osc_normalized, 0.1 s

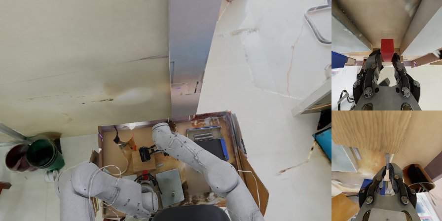R 473 10 40, -1 0 -100, 97 23 -1, 9. L 335 112 49, 48 2 -88, -5 100 -1, 26. Camera 185 26 1280, 38 -3 -93, -8 -100 0

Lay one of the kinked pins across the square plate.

[0.004, -0.076, 0.001, 0.000, 0.000, 0.000, 1.00, 0.000, 0.000, 0.000, 0.000, 0.000, 0.000, 1.00]
